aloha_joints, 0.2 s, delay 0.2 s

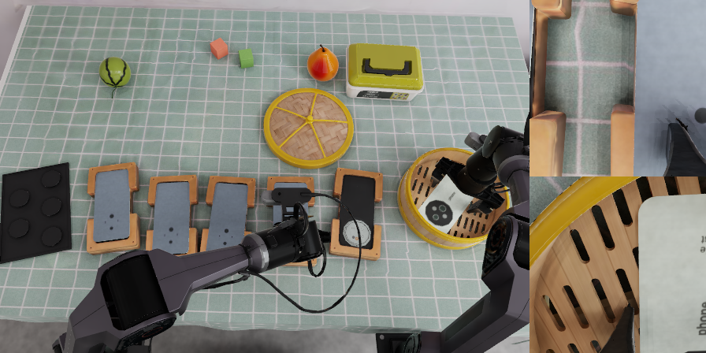R joints -21 112 -75 3 58 23, 337 -433 31, 1 0 -100, -67 -74 0, 85. L joints -64 119 -86 22 56 -77, 242 -64 41, 29 -1 -96, -1 -100 0, 21. Camera 9 -4 872, 40 -1 -91, -1 -100 1
[-1.112, 2.076, -1.502, 0.390, 0.986, -1.347, 0.21, -0.362, 1.962, -1.302, 0.048, 1.006, 0.405, 0.85]

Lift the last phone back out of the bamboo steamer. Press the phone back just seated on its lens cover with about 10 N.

[-1.108, 2.068, -1.528, 0.375, 1.032, -1.323, 0.20, -0.365, 1.894, -1.300, 0.050, 1.030, 0.403, 0.62]
